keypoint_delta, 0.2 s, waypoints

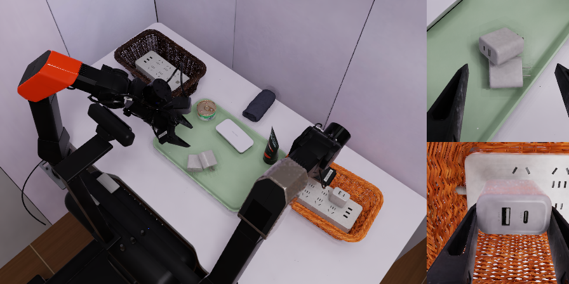R 273 1001 547, 20 94 28, 80 1 -60, 47. L -75 956 645, 71 70 -8, -7 -5 -100, 65. Camera 1115, 0 84 55, 100 0 0

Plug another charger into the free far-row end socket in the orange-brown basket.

R505507498536500473464499528 L497501502499503499501498508
